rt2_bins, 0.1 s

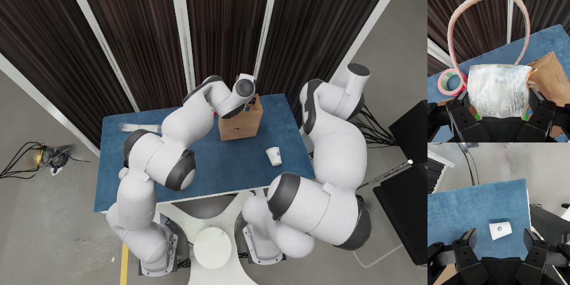R 357 -505 348, 0 0 -100, -99 10 0, 65. L 591 -210 271, 51 -10 -86, -33 -94 -8, 75. Camera -133 -22 1202, 47 -3 -88, -9 -100 -2

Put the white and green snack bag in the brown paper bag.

0 128 128 128 128 128 128 59 128 128 127 129 128 128 29
